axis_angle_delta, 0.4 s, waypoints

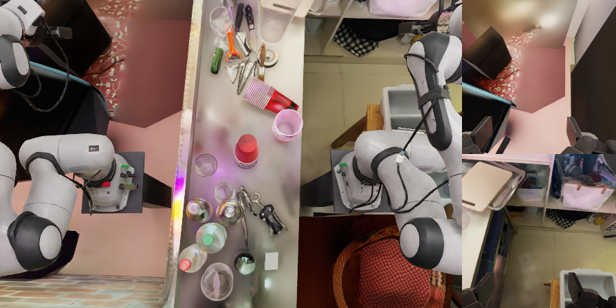R 350 -534 396, 49 -3 -87, 2 -100 4, 89. L 351 529 380, 47 -1 -88, -1 -100 1, 90. Camera -196 2 1264, 20 1 -98, -1 -100 -1

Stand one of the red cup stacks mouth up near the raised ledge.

left position: -1.8 -6.0 -0.7; gripper: 5.0
